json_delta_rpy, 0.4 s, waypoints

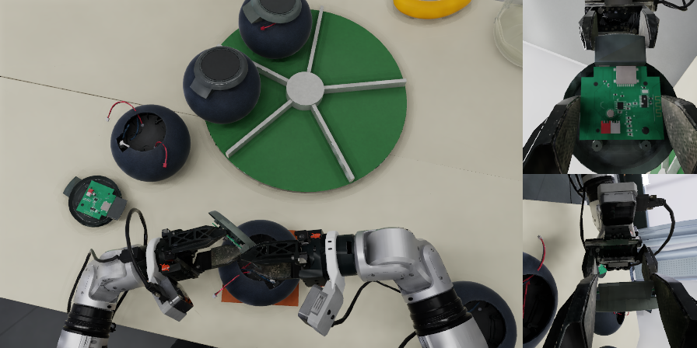R 231 3 217, -23 92 -33, 15 37 92, 38. L 254 46 196, 35 -88 32, -13 -39 -91, 56. Camera 140 -23 842, 32 7 -95, 21 -98 0

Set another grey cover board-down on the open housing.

{"right": {"position": {"x": 0.1, "y": 0.4, "z": 0.2}, "rotation": {"roll": 0.0, "pitch": -0.1, "yaw": 0.0}, "grip": 0.24}, "left": {"position": {"x": 0.1, "y": 0.4, "z": 0.2}, "rotation": {"roll": 0.0, "pitch": -0.1, "yaw": 0.1}, "grip": 0.53}}
